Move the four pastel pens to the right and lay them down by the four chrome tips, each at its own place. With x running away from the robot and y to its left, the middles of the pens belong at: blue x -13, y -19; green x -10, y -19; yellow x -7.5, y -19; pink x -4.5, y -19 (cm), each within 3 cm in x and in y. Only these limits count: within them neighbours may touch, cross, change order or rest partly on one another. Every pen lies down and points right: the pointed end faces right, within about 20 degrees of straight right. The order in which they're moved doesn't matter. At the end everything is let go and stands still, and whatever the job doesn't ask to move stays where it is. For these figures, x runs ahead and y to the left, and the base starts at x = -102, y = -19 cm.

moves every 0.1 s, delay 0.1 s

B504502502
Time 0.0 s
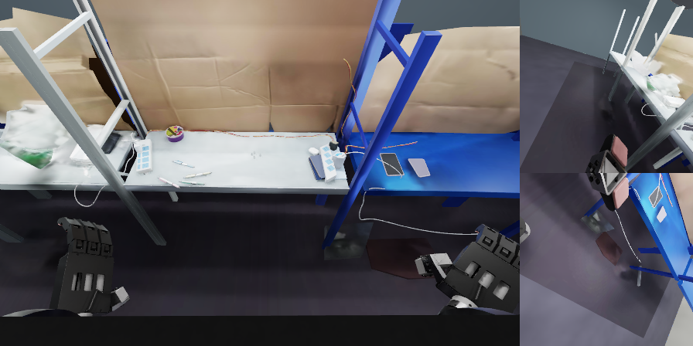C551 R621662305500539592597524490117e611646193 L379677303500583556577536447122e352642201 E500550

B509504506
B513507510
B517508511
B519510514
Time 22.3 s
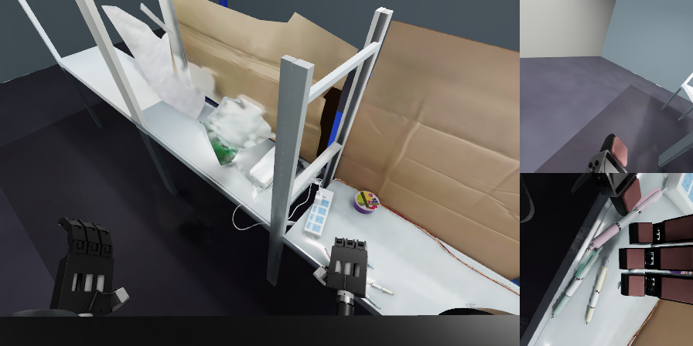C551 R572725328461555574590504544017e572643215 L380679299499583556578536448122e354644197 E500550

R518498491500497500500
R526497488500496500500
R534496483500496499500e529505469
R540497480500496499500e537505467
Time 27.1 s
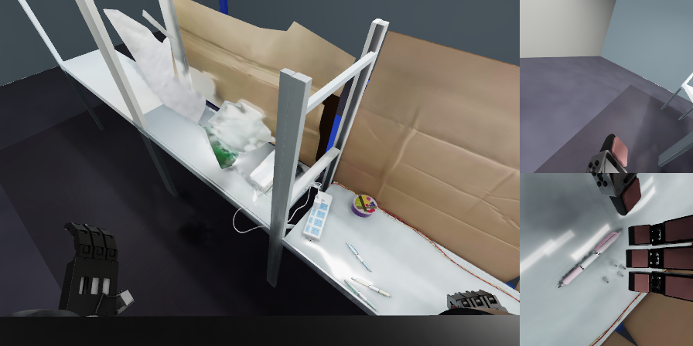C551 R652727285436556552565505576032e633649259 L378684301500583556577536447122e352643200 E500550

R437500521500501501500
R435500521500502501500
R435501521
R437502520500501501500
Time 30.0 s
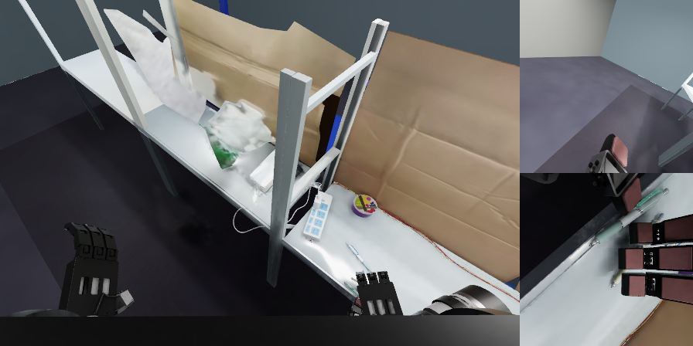C551 R591737306442557558570498571017e590647265 L378684301500583556577536447122e352643200 E500550

R500497500
R500495500
R501490502499500502500
R502486504499500503500
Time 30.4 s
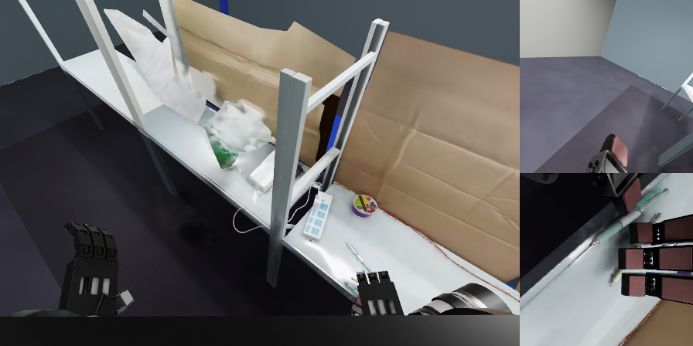C551 R591736306442557558570499571017e591646267 L378684301500583556577536447122e352643200 E500550

R506485508498500503500
R507485509497500504500
R505491507
R502497502
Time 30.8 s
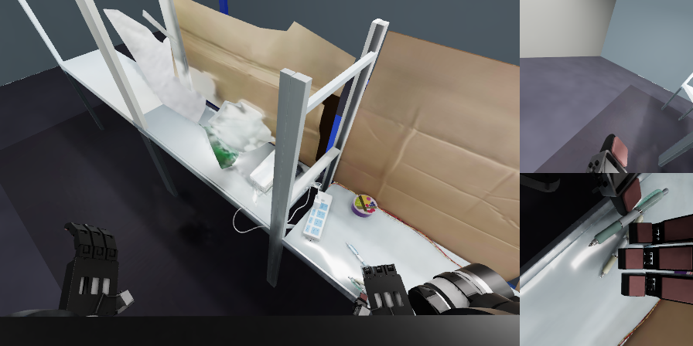C551 R592730308439556556570505571016e592642276 L378684301500583556577536447122e352643200 E500550

hold
hold
hold
R505499497
R511498494499500500500
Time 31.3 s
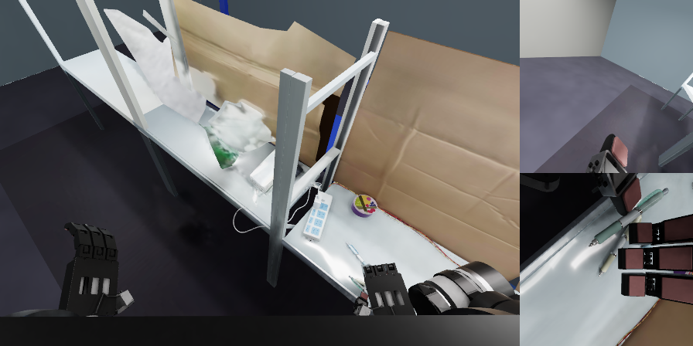C551 R593729308439556556570505571016e593642277 L378684301500583556577536447122e352643200 E500550

R522497488
R531495483500499500500
R541496477500498500500
R548497474501498499500
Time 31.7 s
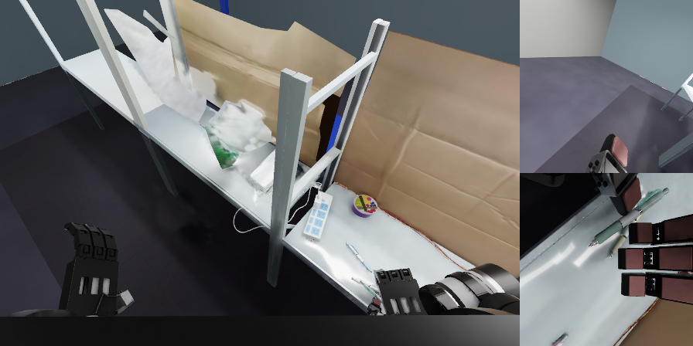C551 R606727301437555555569506573016e603645275 L378684301500583556577536447122e352643200 E500550

R554499471501498499500
R556501469
R558500468499498499500
R558500467
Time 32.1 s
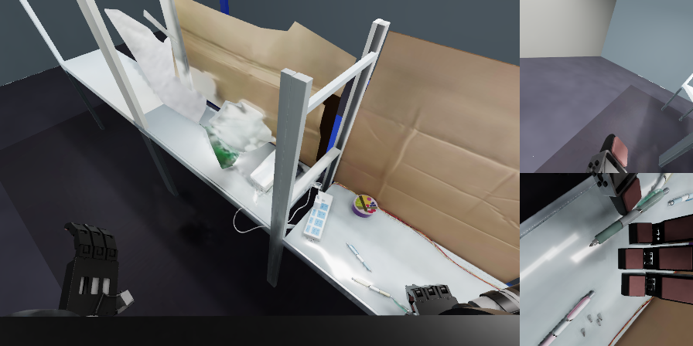C551 R626727290436555554567505574017e618649267 L378684301500583556577536447122e352643200 E500550

R557500467500498498500
R555500468
R549501472500498500500
R543501475
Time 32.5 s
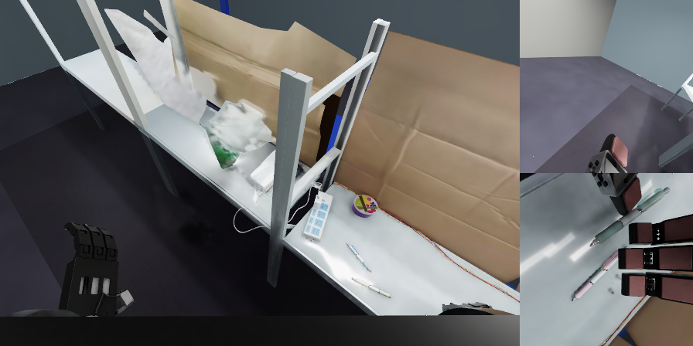C551 R653728275434555551564505577017e636651249 L378684301500583556577536447122e352643200 E500550

R534504480502499500500
R526507484503499500500
R514509489504499500500
R505510494505499501500
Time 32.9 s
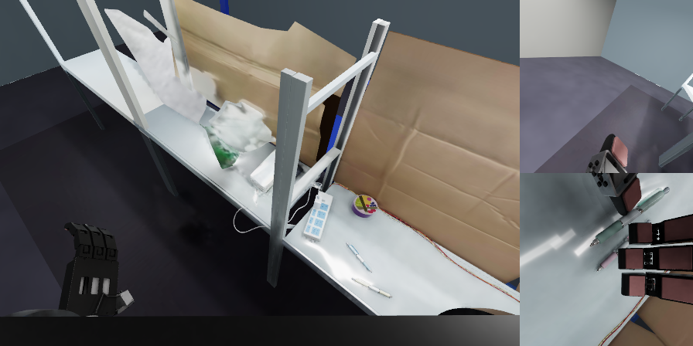C551 R664730269434553553563502577017e644650232 L378684301500583556577536447122e352643200 E500550

R500509495504499502500
R496508493503499502500
R500510499 L500503500
R500508500502500500500 L500502499
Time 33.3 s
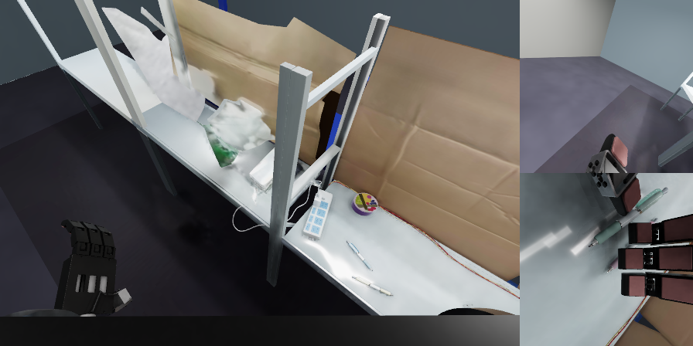C551 R669731264432549555563499578016e651648211 L382681296500583556577536447122e356643195 E500550

R499503499e499510504
R500503500e499506507 L500503500
hold
hold
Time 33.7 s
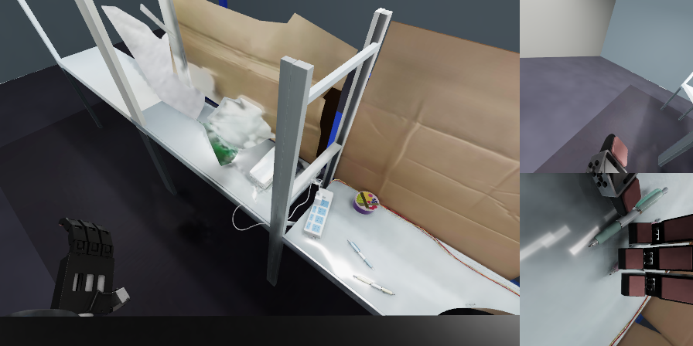C551 R666731269432548555562497579016e649649216 L380680299499583556578536448122e354644197 E500550

hold
hold
R500501500500500500516
R500501500500500500516
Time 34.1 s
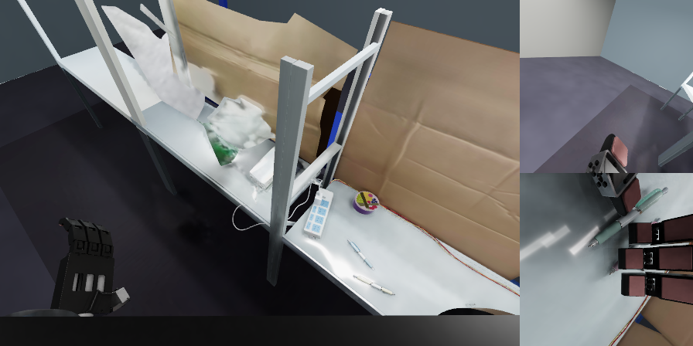C551 R666731269432548555562497578022e649649218 L380680299499583556578536448122e354644197 E500550

R500496500498500500500e496509542
R500492500496500499500e495510565
R498489509495501499500
R494486510494499499500
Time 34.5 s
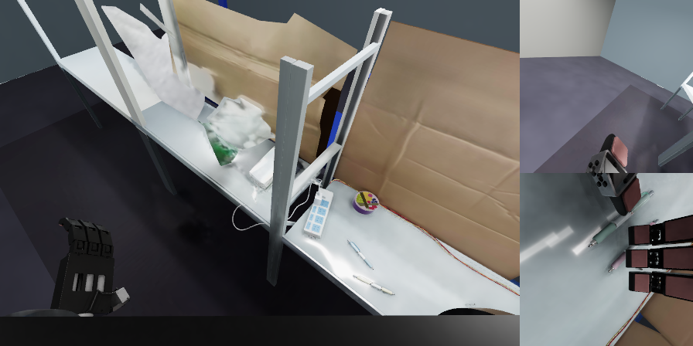C551 R665727269432551552561502579032e647651235 L380680299499583556578536448122e354644197 E500550

R483487516495498498500
R473490522497497499500
R463495528498496500500
R456498533500494500500
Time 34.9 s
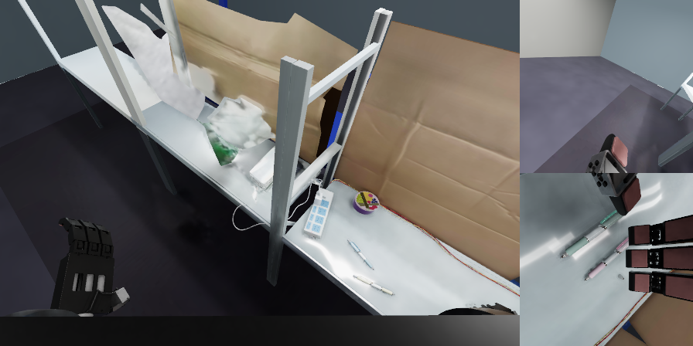C551 R654723277431556546558505581032e641650257 L380680299499583556578536448122e354644197 E500550

R450500536500493500500
R446501537500494500500
R443501539500493501500
R443502539500493501500
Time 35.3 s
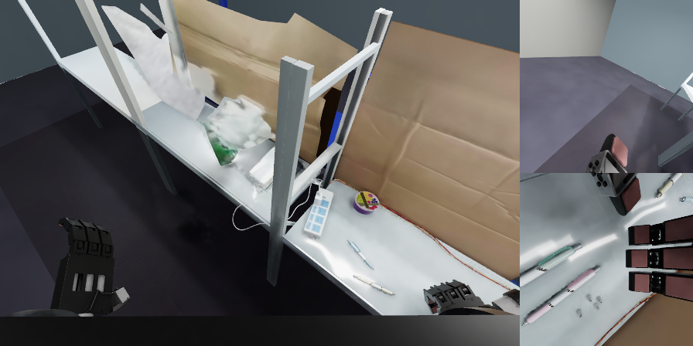C551 R631723293426556538549505587032e625649272 L380680299499583556578536448122e354644197 E500550

R446502537501493500500
R448503535501493501500
R455503530500494501500
R462502525500495500500
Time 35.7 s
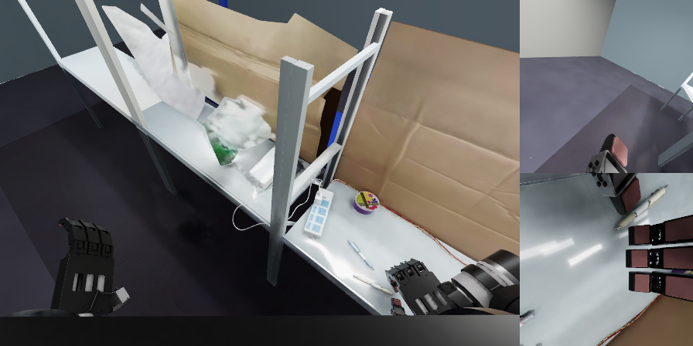C551 R612725306423556532542505591032e611646281 L380680299499583556578536448122e354644197 E500550

R474501518500497500500
R484501511
R492501505
R498500501
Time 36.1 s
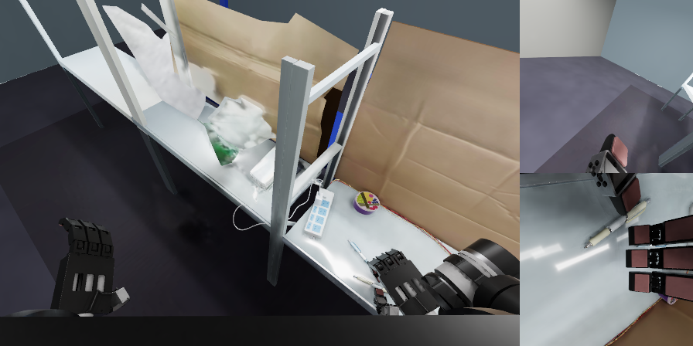C551 R602725313422556529538505592032e603643284 L380680299499583556578536448122e354644197 E500550

hold
hold
R501505502
R502509503
R502512502
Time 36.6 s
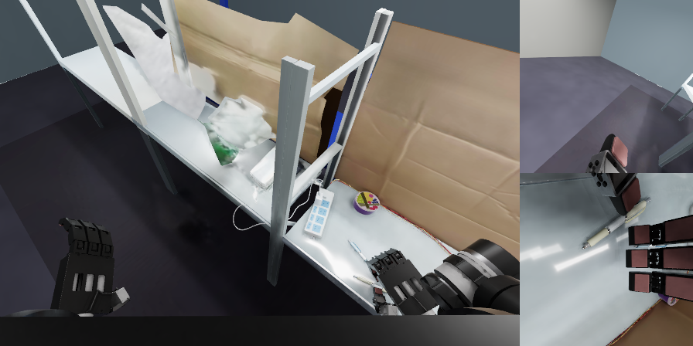C551 R602726313422555529538505592032e603643284 L380680299499583556578536448122e354644197 E500550

R501513501
R500511500
R500509499
R500507499
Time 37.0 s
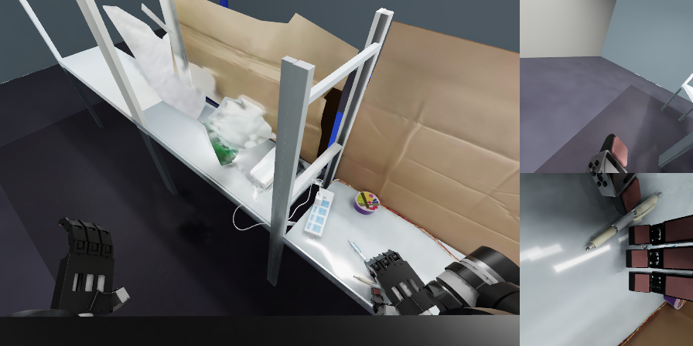C551 R602731314422555529538505592033e604645281 L380680299499583556578536448122e354644197 E500550

R500506499
R500503500500500500484
R500501500500500500484
hold
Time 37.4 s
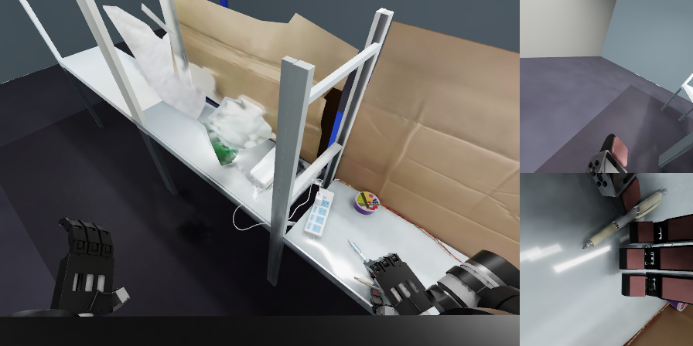C551 R602733314422556529538505592017e604646279 L380680299499583556578536448122e354644197 E500550

hold
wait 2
R500498499
R500496499
R500491500
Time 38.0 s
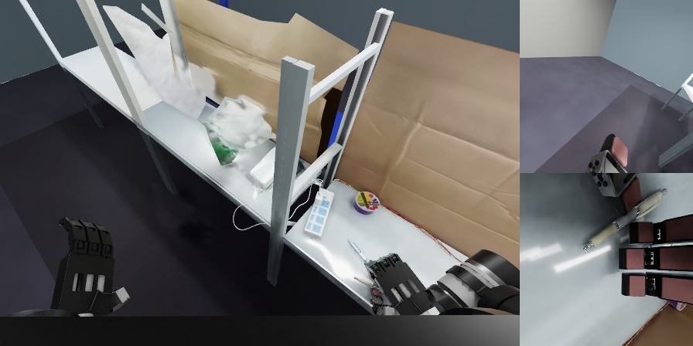C551 R602732314422556529538505592017e604646280 L380680299499583556578536448122e354644197 E500550

R500486501
R500485501
R500485501
R500492501
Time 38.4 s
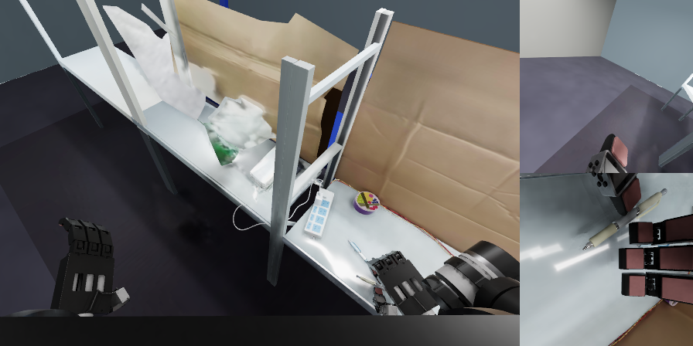C551 R602726314422556529538505592017e603643284 L380680299499583556578536448122e354644197 E500550

hold
hold
hold
R506499496
R512498492499502500500
